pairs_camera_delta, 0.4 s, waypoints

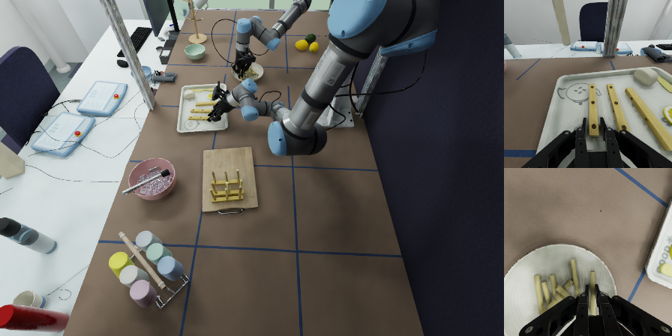R -72 -578 1608, -10 61 79, -88 32 -36, 16. L -230 -276 1402, -73 37 58, 4 -82 57, 32. Camera 1015, -1 -57 -82

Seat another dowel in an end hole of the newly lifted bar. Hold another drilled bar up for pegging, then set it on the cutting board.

R: position x=+0 y=+1 z=+0 rotation rx=-0.1 ry=+0.0 rz=+0.0 grip=-1 | L: position x=-1 y=+0 z=+1 rotation rx=+0.0 ry=-0.1 rz=+0.0 grip=+1
